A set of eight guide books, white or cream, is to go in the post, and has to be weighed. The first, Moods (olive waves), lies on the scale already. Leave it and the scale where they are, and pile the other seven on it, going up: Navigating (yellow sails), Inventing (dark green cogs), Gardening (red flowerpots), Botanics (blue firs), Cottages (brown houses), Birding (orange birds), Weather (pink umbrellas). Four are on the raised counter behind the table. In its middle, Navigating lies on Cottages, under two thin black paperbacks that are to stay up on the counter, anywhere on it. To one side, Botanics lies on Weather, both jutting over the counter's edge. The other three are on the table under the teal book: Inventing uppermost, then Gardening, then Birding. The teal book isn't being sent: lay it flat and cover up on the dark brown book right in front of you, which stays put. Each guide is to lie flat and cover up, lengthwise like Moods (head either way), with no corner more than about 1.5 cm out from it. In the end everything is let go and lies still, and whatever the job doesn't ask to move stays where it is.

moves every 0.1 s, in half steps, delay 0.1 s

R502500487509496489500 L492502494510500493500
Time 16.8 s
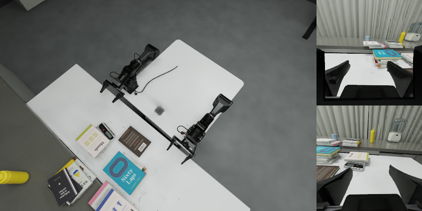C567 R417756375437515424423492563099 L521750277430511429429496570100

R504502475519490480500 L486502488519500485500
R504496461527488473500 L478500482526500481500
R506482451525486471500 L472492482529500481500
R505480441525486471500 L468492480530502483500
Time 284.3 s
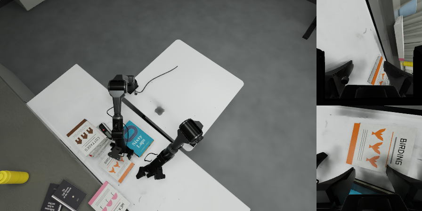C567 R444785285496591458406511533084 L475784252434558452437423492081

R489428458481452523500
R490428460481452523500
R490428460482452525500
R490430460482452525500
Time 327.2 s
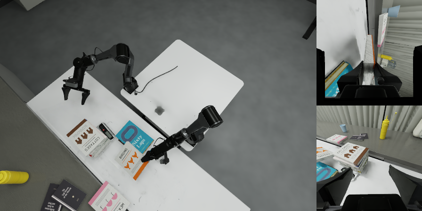C567 R376734356474547416404499529098 L476757274418538457469408477022

L476352506477490519490
L476354509484492518490
L475356512489496515490
L458372522497500514490
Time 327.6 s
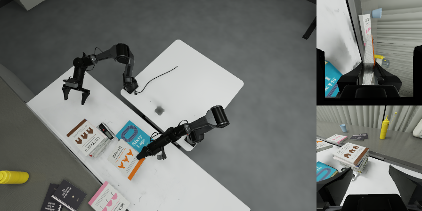C567 R376734356474547416404499529098 L471739275418529451476404484022

L440388536498504513490
L425422545500506511490
L416450547500506508490
L425468542498508507490
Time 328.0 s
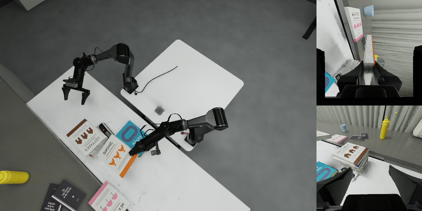C567 R376734356474547416404499529098 L461728280418526449481403482022

L423470546500510508490
L420464549498510510490
L426460546498510513490
L424458548498510513490
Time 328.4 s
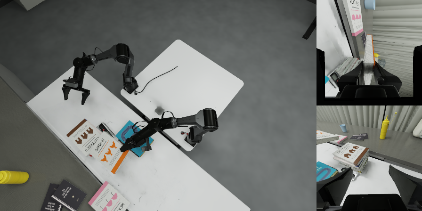C567 R376734356474547416404499529098 L450729285418527450480404481022

L420454549499510514490
L429452547499510514490
L426450549499512514490
L423446552498512515490
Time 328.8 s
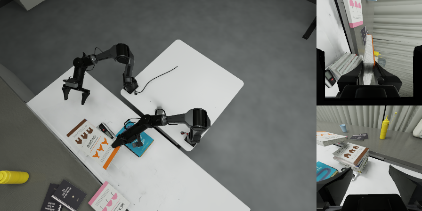C567 R376734356474547416404499529098 L438731290418528450481404478022

L430444548497512514490
L428440552495512515490
L426436552496512517490
L433432548496512517490
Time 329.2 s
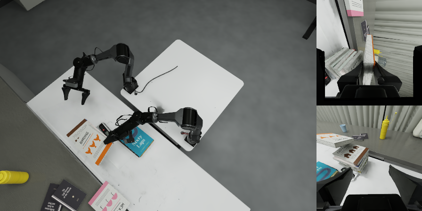C567 R376734356474547416404499529098 L427732295419528449481405477022

L431434550496514517490
L434436550496514517490
L439434548496516517490
L457428542496516517490
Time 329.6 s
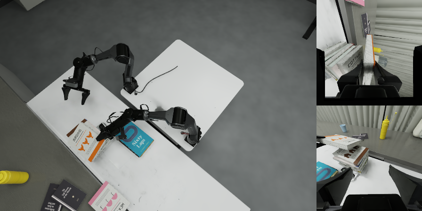C567 R376734356474547416404499529098 L416736300419530449481405475022

L473434533496516517490
L483438529495514518490
L486438523495514518490
L486436526496516520490
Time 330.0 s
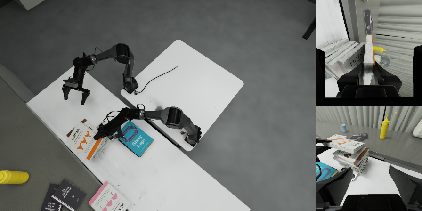C567 R376734356474547416404499529098 L413740301420531448480406474022

L486436526495518518490
L486434526494518517490
L488438528495518515490
L488442528494518514490
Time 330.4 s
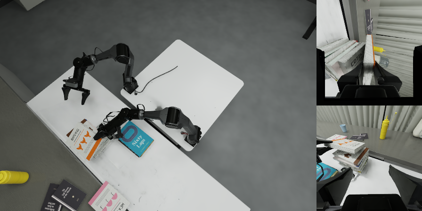C567 R376734356474547416404499529098 L413740301420530448482405474022

L488446528495518513490
L486450529495518513490
L487448531497518514490
L489448529497518514490
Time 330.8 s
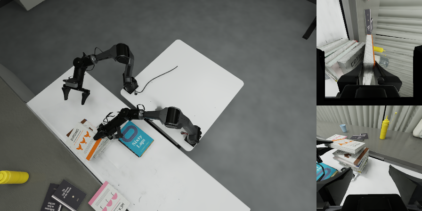C567 R376734356474547416404499529098 L412741301420529448482405474022

L489446529497518511490
L490446531497518511490
L490446531497518511490
L492446529498518513490
L492448529497518511490
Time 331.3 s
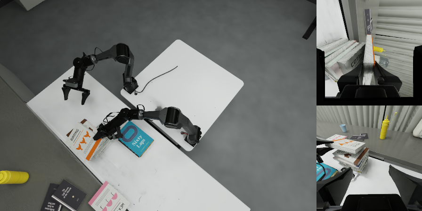C567 R376734356474547416404499529098 L412741301419529449482405475022

L493452522498514510490
L498458513498508507490
L503468500498502507490
L503478492
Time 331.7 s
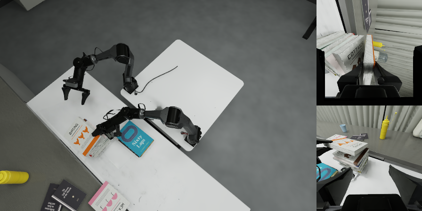C567 R376734356474547416404499529098 L410737306415526455483404476022

L500488492
L500498492
L500502494
L502502496
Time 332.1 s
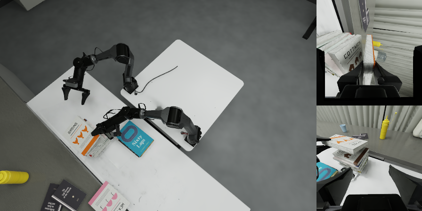C567 R376734356474547416404499529098 L410735306414525455484404477022

hold
hold
hold
hold
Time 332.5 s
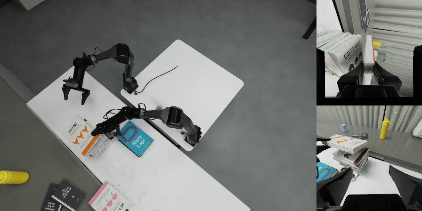C567 R376734356474547416404499529098 L410735306414525455485404477022

R493492471502508493482 L504510502
R487482444503514486482 L507518507500498500490
R484478438503516486490 L508520512
R477474434503520486479 L507526510
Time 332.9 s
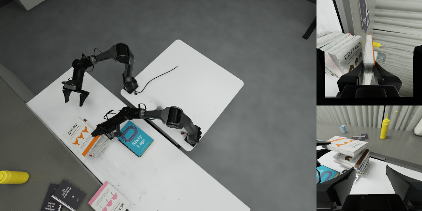C567 R376732349475549417405505532081 L411736305415524454486404476022

R473474430503522486480 L502528511
R470474435503524489490 L501528507
R469470434505524490480 L500528506
R469466431503524492480 L500530506
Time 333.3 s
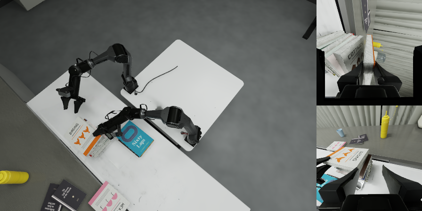C567 R376729338474554420409515539053 L412738306414523454487404476022

R469466436503524494490 L498530504
R473474432500528494481 L500532503503498494504
R476482427500530494482 L500534503506498492500
R477482434499528499490 L500532503506498489500
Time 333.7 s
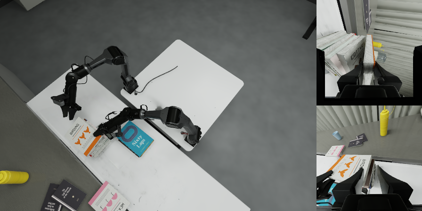C567 R376729326474561425416524548026 L412740306415525454486404474022

R483494437497526500486 L500530503506500489514
R491502437497526503487 L498526504507502490509
R491504440497526506493 L497530506509502489505
R497504438495524507487 L497532508509504486513
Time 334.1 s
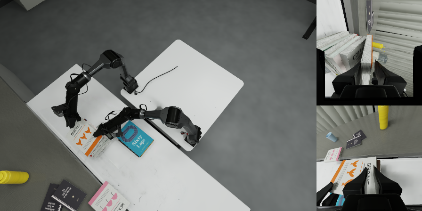C567 R379736316474568431425531559013 L412741306416528454485406471031

R497500435491524508487 L497534508509504486514
R496494436488520511500 L497536508509504486508
R488494454488514516500 L497532508506504489500
R481502474491508519500 L497526511505506493500
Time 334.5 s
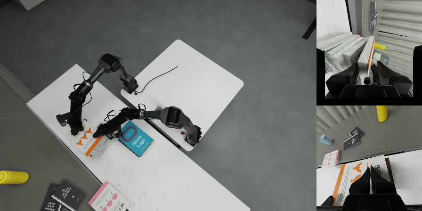C567 R383741308470569434434535567000 L412743305417533454481407467045

R477514486495502521500 L495524513503506494500
R478526491496500520500 L494524514503506494500
R479524495499500520500 L495522513502506493500
R482522498503498519500 L495520513503506494500
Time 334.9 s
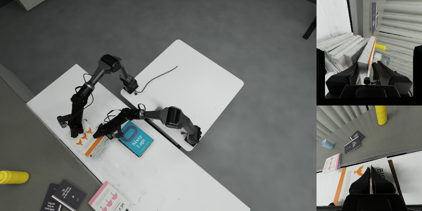C567 R382742306467565432435537567000 L412744305418534454480408467045

R484520501505498517500 L506512521
R484518501506496516500 L517506530
R484518501506496516500 L524504538
R484514501505496517500 L529500547
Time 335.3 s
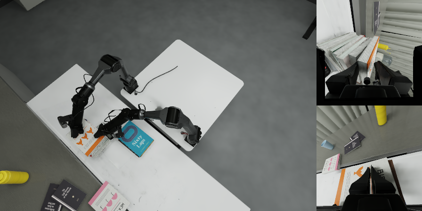C567 R382743306467565432435536566000 L413746307417536456478408467045

R486512499505498514500 L533500548
R486510499504498513500 L535496541
R486506499504498513500 L537494534
R487508501502500511500 L537514528496496496500
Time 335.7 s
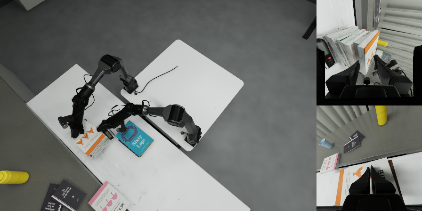C567 R381743306466565432433534566000 L417742316415533459481408465045

R490492501502500509500 L528528515496494493500
R493482501 L518530505496496493500
R494474503 L510528496496496493500
R494474503 L510528493496496493500
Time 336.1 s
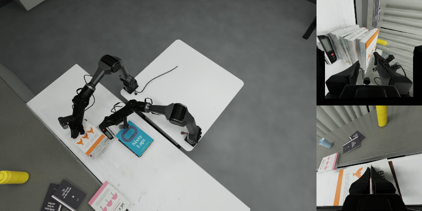C567 R381743306465565433432532566000 L419742319415533459481408466045

R494468503 L509528495496496493500
R494464503 L507528493496496493500
R494458503 L506524495497496494500
R494452503497500506500 L503520497
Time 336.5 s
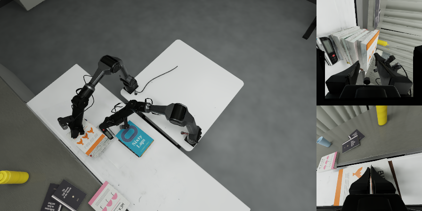C567 R381743306466567434432531567000 L420743318416534457480408466045

R493446501494500505500 L503516500
R492442500493502507500 L501512501
R489442500491502508500 L500508500
R489442500490502509500 L500506500
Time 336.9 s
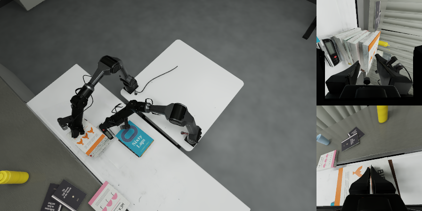C567 R382743306468570436432530567000 L421744318417535457479408467045

R489442497488502511500
R489442497487502509500
R487442498487502509500
R487442498488502511500
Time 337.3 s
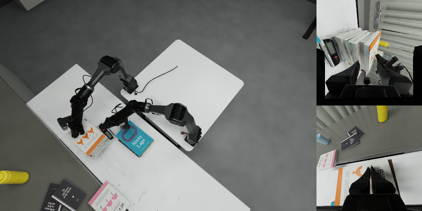C567 R382743307468570436432530567000 L421745318417535457479408467045

R489448497488502511500
R493456498490502509500
R496468498491502505500
R496480498493502504500
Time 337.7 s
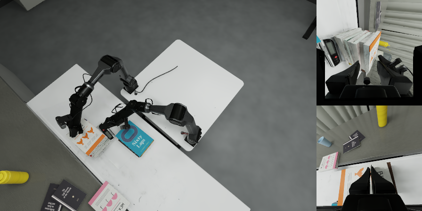C567 R381738306465567434431530566000 L421745318417535457479408467045

R496490498
R497496497
hold
hold
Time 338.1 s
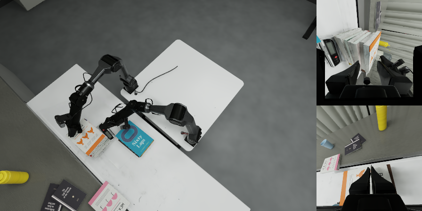C567 R380736306464565433432530566000 L421745318417535457479408467045

hold
R500504500
hold
R501504501
R501504501
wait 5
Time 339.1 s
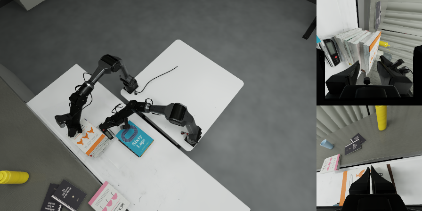C567 R380737306464565433432531566000 L421745318417535457479408467045

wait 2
R500488511500496503500 L525500483500498500504
R496476522501494504500 L550500465500494500500
R496466531501492507500 L567494452499492501500
R500476524500494503500 L547484462498494504500
R503484527500492503500 L540488452497496506500
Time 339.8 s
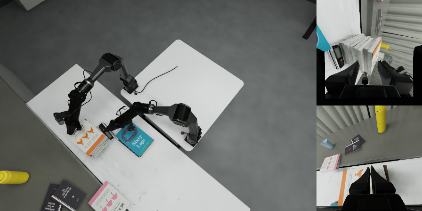C567 R379732310463563432429528564000 L430746313419536455478409466048

R504490534501490504500 L539496439495496507500
R504494543503488506500 L546504425494496505500
R506498530503490503500 L530502447496498504500
R506502530501490501500 L523506446496502504500
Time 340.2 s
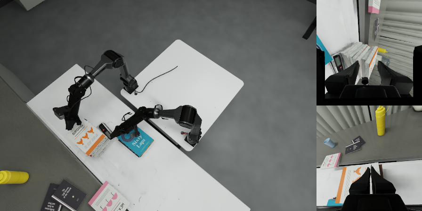C567 R378730316463561430424524561000 L437746303419533451482407467048

R507508531501490501500 L521512437494502505500
R505510538501488504500 L524520423494502505500
R507510526501490501500 L517514441494500505500
R506508524501490501500 L518514440494502505500
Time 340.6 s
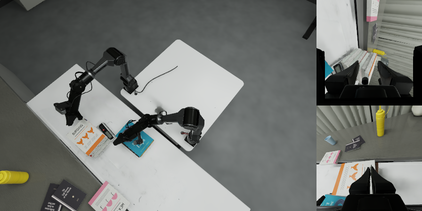C567 R378729322464559428420520557000 L440749293418531452483406470048

R504508528500490500500 L521514434494502505500
R506510536501488501500 L527518418494500505500
R508512523500490497500 L518510437494498505500
R510514523500488497500 L520508436494498505500
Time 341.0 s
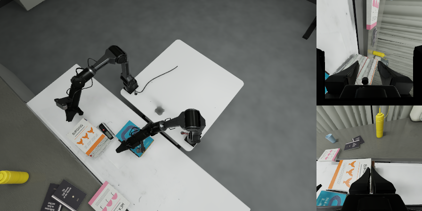C567 R377729327463557427417516554000 L444753283416529453483405472048

R510514526500488497500 L521510429493498507500
R511514533500486500500 L528514412493496510500
R513514520499488496500 L520508433495496510500
R513514520499486496500 L518506431494496511500
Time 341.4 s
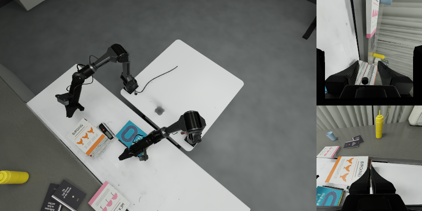C567 R376729333463555425415511551000 L448756274415528455482405475048

R513514523499486496500 L522508423493496510500
R514516530500484497500 L526512408491494511500
R518514519499486493500 L519506429494494511500
R518514519497484494500 L517504430494496514500
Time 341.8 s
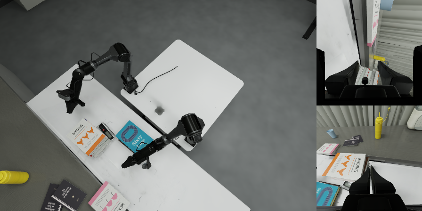C567 R375729339463554425412506548000 L452760264415527455482404478048

R517514522496482493500 L522504423494496514500
R517514530496480496500 L526506408494496517500
R519512518496482493500 L521500429495496515500
R521510516493480493500 L516498428495496515500
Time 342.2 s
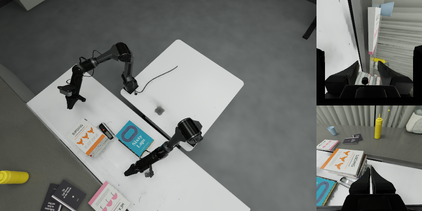C567 R374729346463553423410501544000 L456764253414525456482404480048

R522510518493478493500 L513498420494496517500
R523510522492478494500 L514500409495494518500
R525508512492480491500 L509488421494494520500
R525506507491480490500 L497480432494494520500
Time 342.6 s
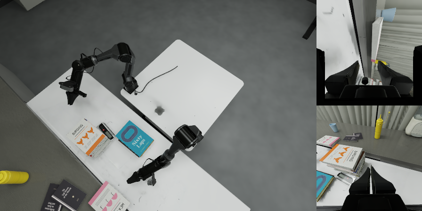C567 R373729352465552422408496539000 L458769244413525457482404480048

R525504501489482488500 L487476439495494518500
R526506498488482487500 L484474438495494518500
R527504494488482487500 L487474444495492518500
R527504491486482485500 L491474449496492517500
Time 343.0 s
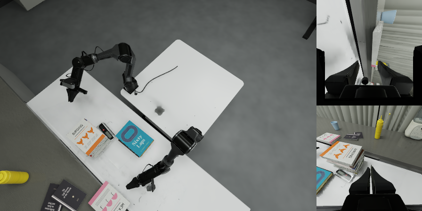C567 R373729356465551421407493536000 L456770238412524458483403482048

R526504487486484485500 L495470459496492517500
R526502484485484484500 L495468462496492517500
R528502483485484484500 L495470462496490517500
R527502486485484484500 L495472459496490517500
